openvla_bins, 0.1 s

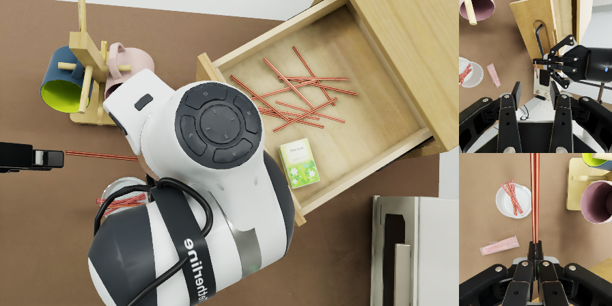R -114 10 680, -32 11 94, 3 -99 12, 3. L -233 11 597, 79 5 62, 62 -8 -78, 44. Camera 1010, 9 -10 -99

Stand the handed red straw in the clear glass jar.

126 129 129 128 128 126 0 130 128 130 128 128 128 130
